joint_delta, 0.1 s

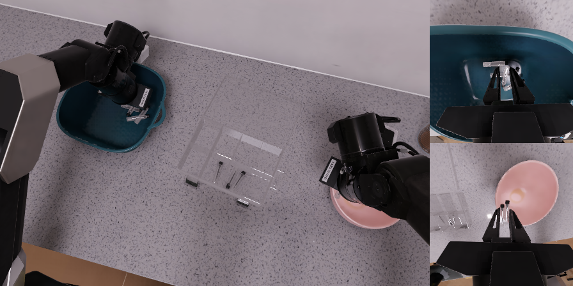R joints 27 112 -82 39 -15 38, 365 -192 112, 30 -10 -95, -24 -97 2, 17. L joints -8 132 -99 36 2 -2, 466 271 27, 24 -2 -97, -8 -100 0, 21. Camera 141 0 748, 35 9 -93, 25 -97 0

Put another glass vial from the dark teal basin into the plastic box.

R610568430537431665483 L501503502496499501498
